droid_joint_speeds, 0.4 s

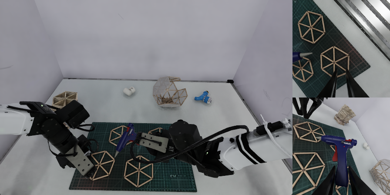R joints 61 102 42 33 6 -33, 241 -3 95, 52 72 -46, 81 -25 53, 30. L joints -37 82 45 -44 21 94, 165 202 60, -11 -37 -92, -74 65 -17, 21. Camera -86 4 589, 76 0 -65, 2 -100 2

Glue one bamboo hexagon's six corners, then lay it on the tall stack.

[0.00, 0.00, 0.00, 0.00, 0.00, 0.00, 1.00, 0.02, 0.01, 0.00, -0.01, 0.02, 0.02, 0.79]
